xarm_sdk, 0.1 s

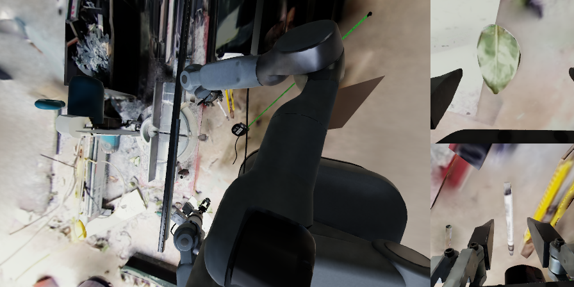R 205 -446 57, -11 13 -98, -76 -65 0, 36. L 186 74 59, 3 6 -100, -39 -92 -7, 101. Camera 45 -365 954, 15 12 -98, -97 -18 -17
right.set_servo_cartesian([204.8, -446.3, 57.5, 179.8, 9.9, -49.3])
right.set_gripper_position(305)
left.set_servo_cartesian([185.5, 74.4, 59.4, -176.2, -0.1, -23.1])
left.set_gripper_position(850)

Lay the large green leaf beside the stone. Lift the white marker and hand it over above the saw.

right.set_servo_cartesian([202.8, -444.3, 55.2, 179.9, 9.8, -49.3])
left.set_servo_cartesian([183.4, 77.2, 57.7, -176.1, 0.0, -24.2])
left.set_gripper_position(506)
